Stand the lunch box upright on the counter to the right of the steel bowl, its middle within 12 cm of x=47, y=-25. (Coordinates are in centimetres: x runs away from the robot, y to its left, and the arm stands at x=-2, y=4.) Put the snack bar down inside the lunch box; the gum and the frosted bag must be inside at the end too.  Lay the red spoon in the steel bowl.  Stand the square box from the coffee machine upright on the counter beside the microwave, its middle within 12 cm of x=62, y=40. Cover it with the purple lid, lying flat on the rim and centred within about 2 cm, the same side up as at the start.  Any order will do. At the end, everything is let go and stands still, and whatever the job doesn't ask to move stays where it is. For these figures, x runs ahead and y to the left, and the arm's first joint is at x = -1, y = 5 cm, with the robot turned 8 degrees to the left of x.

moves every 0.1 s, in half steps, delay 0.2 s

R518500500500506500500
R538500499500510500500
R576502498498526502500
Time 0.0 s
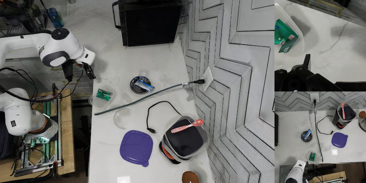C563 R432719391513599510462495592088e324630323

R612500499496538502500
R650504500494550502487
R672508505494558504487
R684514509494562504481
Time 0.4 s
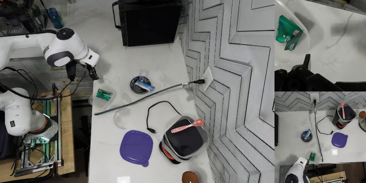C563 R442719389514599508477495597085e332628327

R690516511496562504490
R692520511496562502482
R692522511496564500491
R688524509496564500489
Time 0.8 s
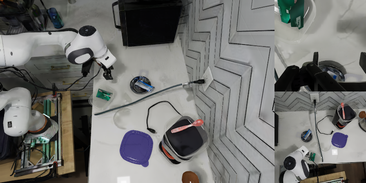C563 R467721388514599501508498600065e353627335

R682528507496564500500
R662534504496562500500
R646538502496558500500
R610538499496546500500
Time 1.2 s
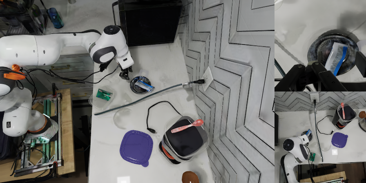C563 R491726389516599496538498592054e375632339

R580536498496536500500
R548520499496522502500
R526504501494512502500
R514490500494508500500
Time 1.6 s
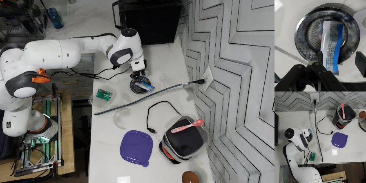C563 R505734388514599493555498583054e389638341

R508486498494506500500
R504486496494504500500
R504490492
R504492494
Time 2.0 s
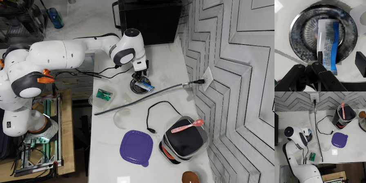C563 R506733389514599492557499582054e392640342

R504498496
hold
hold
hold
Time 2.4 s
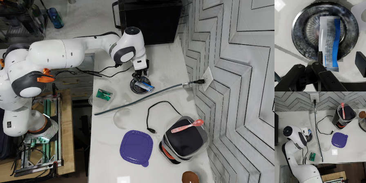C563 R506732388514598490558500582054e392640342

hold
hold
hold
hold
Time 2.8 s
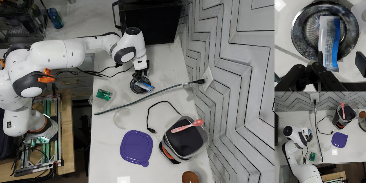C563 R506733388514598489558501582054e393641342

R498516492
R496534482
R499560478
R501580476
R504578484
R504570488
R504548494504500496500
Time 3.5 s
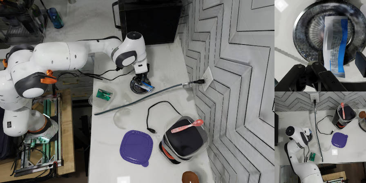C563 R507741385512599488558503581054e394642342

R502532496504500496500
R502520498504500494460
R500516498504500494460
R500512498504498494460
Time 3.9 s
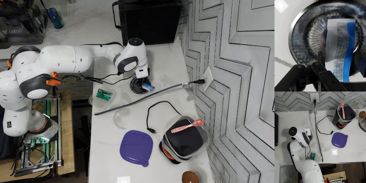C563 R507747384512599488558503581051e397644343

R498510498504498496460
R496510498504498496463
R496510498504498496464
R496488498504498496464
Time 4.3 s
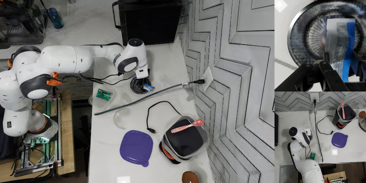C563 R508748384512599488558502581037e397644343

R496466498
R482430494504488498490
R472396487504476500490
R429378472506446502490
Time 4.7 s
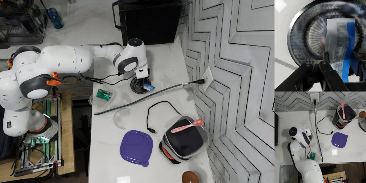C563 R508746384514598489558501582037e395642342

R387374459510422506490
R344396442510402504490
R322418429508396502490
R352450442506420496490
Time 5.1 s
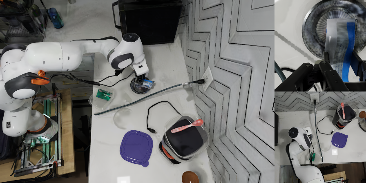C563 R501729381514599497529499596037e383635339

R350472442506420492490
R391490459506442490490
R375492451508428488490
R362496440508416484490
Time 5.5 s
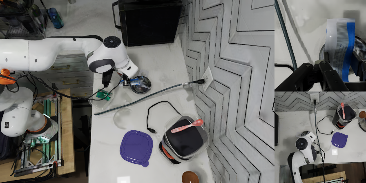C563 R481722374513599505489496599037e362628335

R385496451508430484490
R367498446509424480490
R367510454511416476490
R361524454511404472490
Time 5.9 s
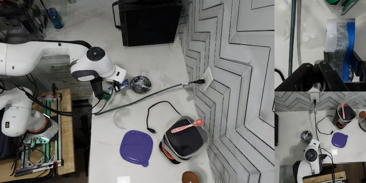C563 R466723366513598512454495589037e345626331

R389534463511420474490
R417540476511438476490
R452528493508462482490
R476514501508478486490
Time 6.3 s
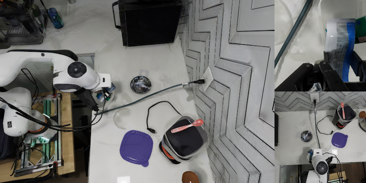C563 R449727359513597521422497563037e330628324

R492502506506488488490
R498496506506494490490
R500494504506496492490
R500494504506496492490
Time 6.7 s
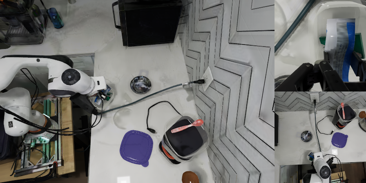C563 R446730359514596523417499556037e326629321

R500496502504498494490
hold
hold
hold
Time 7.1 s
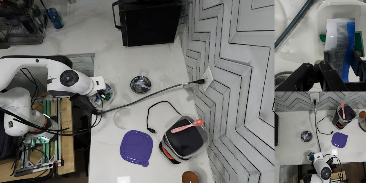C563 R447729360516595525417500555037e325629321

hold
hold
hold
hold
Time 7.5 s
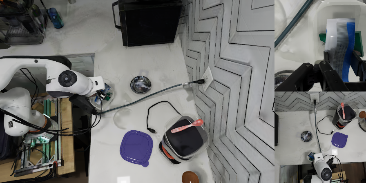C563 R446729360517595526416500555037e324630321

R502518502500498500490
R500536504
R500556504
R502570504
R504566502
R506556502
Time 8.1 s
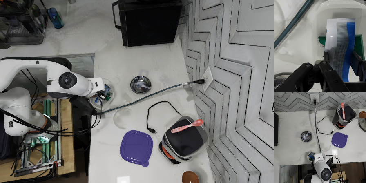C563 R446734360518595526416501555037e326629321

R506540502
R506528502
R506522502500498502514
R506518502500498502512
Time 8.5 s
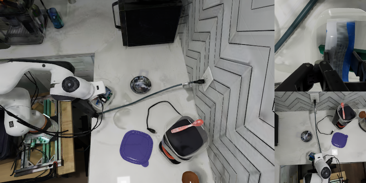C563 R446741360518595526416501555037e330628321

R504514502500498502512
R504510504500498502505
R504486504
R504464504
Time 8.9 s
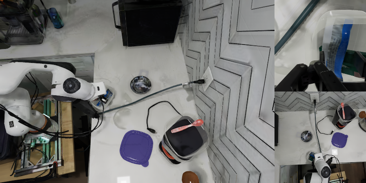C563 R446742360517595526416500554049e331628321

R510442506498498502500
R512426510496496502500
R537428531490492506500
R561436548484490508500
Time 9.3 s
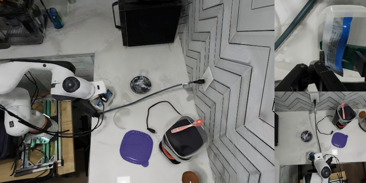C563 R447737361518594528415501553049e331628321

R596458575480488511511
R625478596476484515511
R647504608474484517515
R661520616473482519507
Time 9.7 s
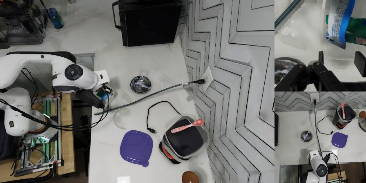C563 R457726370518595524411505546060e337627324

R665532619473482519514
R667538619473484519508
R669540617473484519508
R669540617474484517500
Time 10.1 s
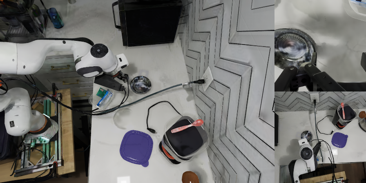C563 R477727386511598516407505535076e362628334

R657544608476486517500
R647548598476488515500
R616552573480492513500
R591552551484496510500
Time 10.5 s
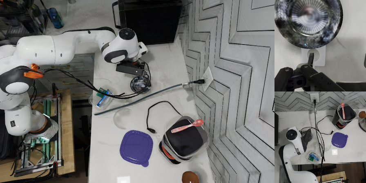C563 R497731403504600507403502524078e387639345

R559538526486502508500
R536520507488504506500
R520506499490504504500
R510498494492506502500
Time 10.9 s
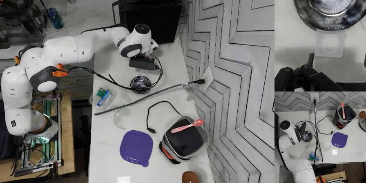C563 R507738410501600504402500520078e400649352

R506498492492506502500
R502502492492506504500
R502506494492504504500
R504508498496504502500
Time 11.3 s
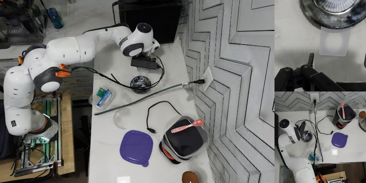C563 R508737409501600502402500521078e402651353

R504506500
hold
hold
R498496498
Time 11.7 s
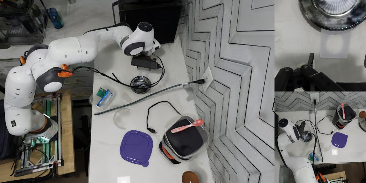C563 R508738409500600500403500522078e403653353

R498496498
R498498498
R496498498
R496498498
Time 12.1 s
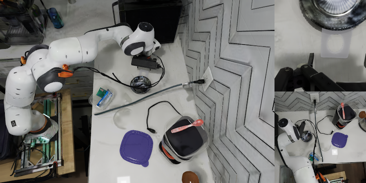C563 R509738409500600500403500523078e403653353

R496498498
R496498498
R496498498
R494518496500502500494
R494536494500506500494
R494564494500508500500
R498584498500508498500
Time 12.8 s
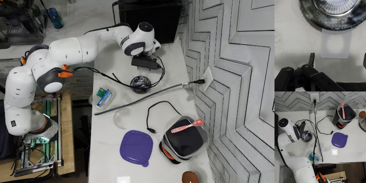C563 R508739409499600500403499523072e403653353

R502582500502506498500
R506572502
R508552502
R510536502502502494500
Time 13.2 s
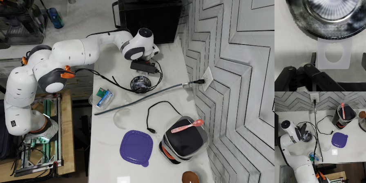C563 R506749408497600499403498526072e404654354

R510524502502502494500
R510520502502502494500
R510518502502502494460
R510518502502502494460
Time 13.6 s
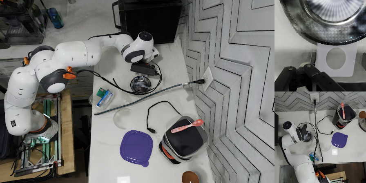C563 R506753408498600499403498526072e405655354

R508516502500502496460
R508514502500502496460
R508514502500500496460
R506516502502500496460
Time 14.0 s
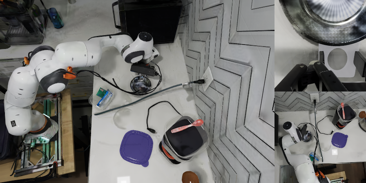C563 R507753408498600499404499526044e405655354

R512498512502500496460
R513482522500502498460
R503460522500512498490
R495440522500522498490
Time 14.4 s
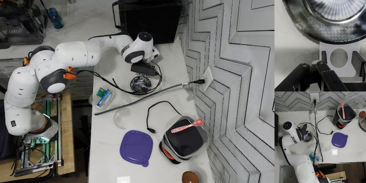C563 R508753409499600500404499527044e405655354

R462422493500544500490
R429408462498562502490
R392404425498578504490
R363406398498588504490
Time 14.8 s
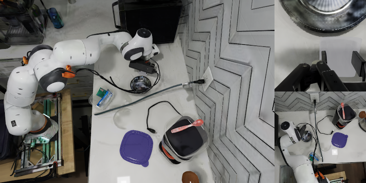C563 R507746411502600501410501544044e401651353

R341416380500596504490
R329428373504600504490
R327442373506600502490
R329452373506602500490
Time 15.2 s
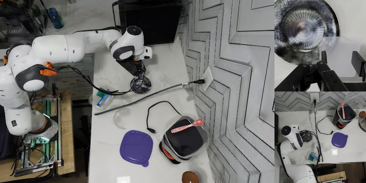C563 R491735396500600497439503579044e386639346

R331464377506602498490
R333470379506600498490
R337480379506600496490
R341486378506600494490
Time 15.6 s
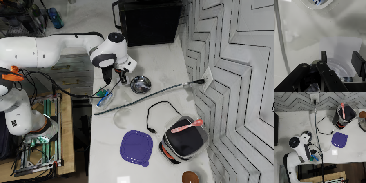C563 R470730378498600497487503599044e365629335

R357500388506592494490
R371510400504584494490
R406524431504564494490
R435532458504548494490
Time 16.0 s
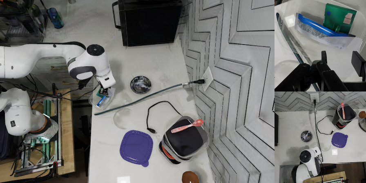C563 R450730361498600498535502594044e345626326

R465524481502528496490
R482512494502516496490
R494498500502508498490
R498492500
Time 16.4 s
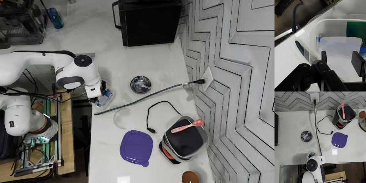C563 R442735356499600499552502585044e335627323

R500490500
R500490500
R498490500
R498492502
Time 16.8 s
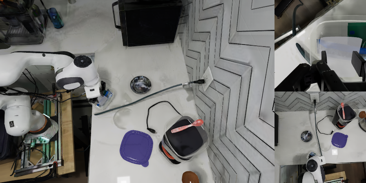C563 R442735356499600499553501585044e334627323

R496496504
R496498504
R496502504
hold
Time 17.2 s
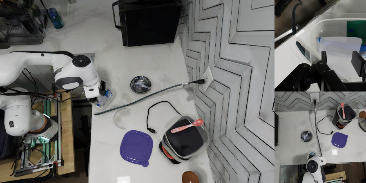C563 R442734356500600500554500584044e333627323

hold
hold
hold
hold
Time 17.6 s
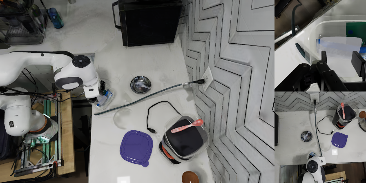C563 R442734356500600500554500584044e333627323

R498516502
R498532506500500500490
R498542506
R504546506
R508540504
R510532504
R512524504500502498517
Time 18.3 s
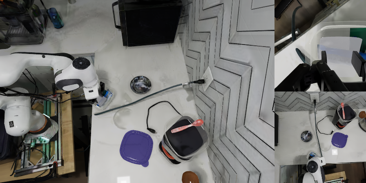C563 R440739357499600500554500584044e334627324

R512520504500502498517
R512514504500502498517
R510512504500502498510
R510488504
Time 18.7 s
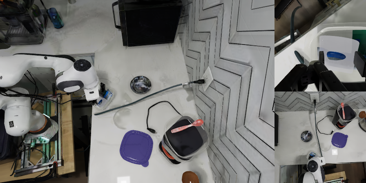C563 R440742357499600500554501584059e336627324

R510464504
R502440496506502496493
R492418486510502492493
R471416457516502490482
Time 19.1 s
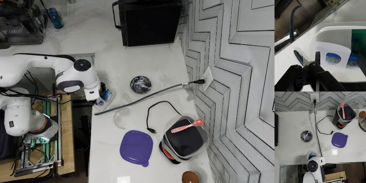C563 R441740357500600500554499584058e333627323

R452420429520498487487
R448444427522496487490
R450468437522496487500
R461486465516496490500
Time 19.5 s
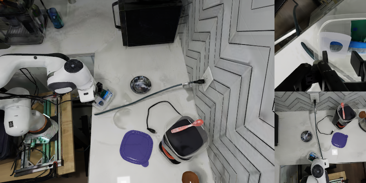C563 R438728349506600508556490582040e322631320

R472498485510496496500
R484502496504494498500
R494502500502494500500
hold
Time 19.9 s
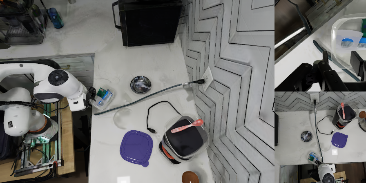C563 R434727345510599513556483581040e311635316

hold
hold
hold
hold
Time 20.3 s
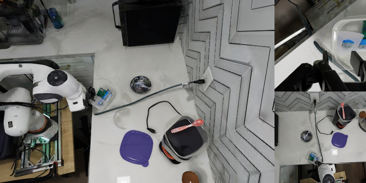C563 R434727345510599514554483582040e311636316

hold
hold
hold
hold
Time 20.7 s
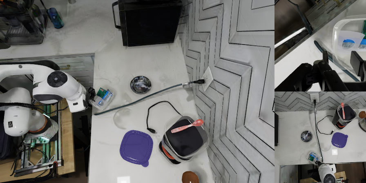C563 R434727345510598514554483583040e311636316

hold
hold
hold
hold
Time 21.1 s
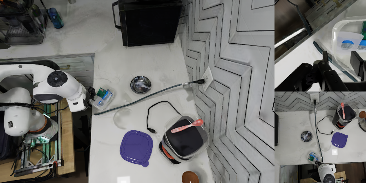C563 R433727345510598514553483583040e312635315

R504518502
R506536504500498502500
R510562508
R516580512500496498500
R516578512
R514566510
R514546506
